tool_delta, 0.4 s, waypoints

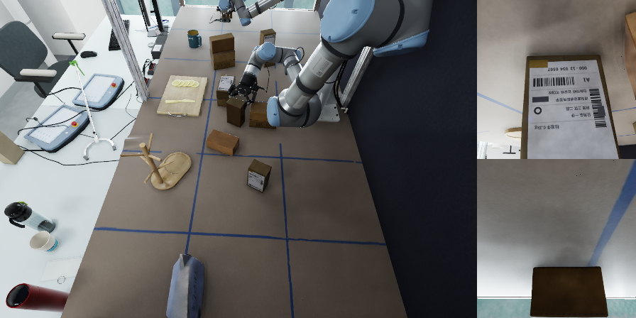R -81 933 2097, 4 52 86, -100 0 4, 88. L 4 888 952, -40 50 -77, 89 -1 -46, 85. Camera 1003, 1 82 57, 100 -1 0

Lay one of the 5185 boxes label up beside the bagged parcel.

R500500500 L476500488500500500460
